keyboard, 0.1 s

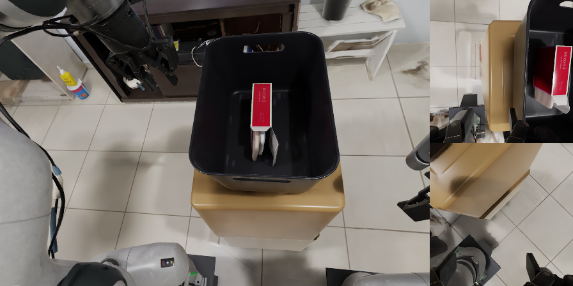R 312 574 172, -14 98 17, 77 0 64, 89. L -180 393 381, 20 98 -3, 97 -20 -9, 50. Camera 1030, -15 86 49, 99 17 0

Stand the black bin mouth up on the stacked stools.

esc
